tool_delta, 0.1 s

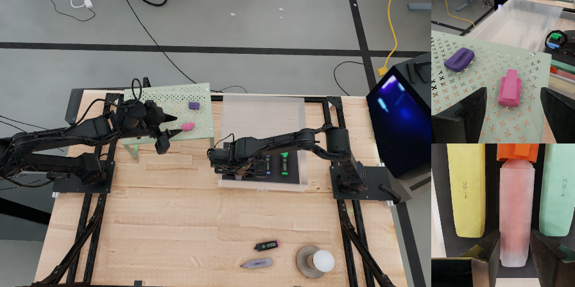R 80 1008 323, 0 100 6, 100 1 -8, 24. L -138 832 435, 80 50 33, 39 -1 -92, 45. Camera 1032, -1 91 40, 100 1 0

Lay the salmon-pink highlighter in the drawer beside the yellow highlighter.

R501500502501500500476 L500500500500500500501
